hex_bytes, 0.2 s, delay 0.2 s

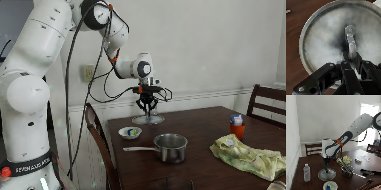R 14 348 1042, 3 100 -2, -99 3 15, 12. Camera 476, -1 22 98, 100 4 0

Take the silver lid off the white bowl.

79D7498F57FC80280AFF3
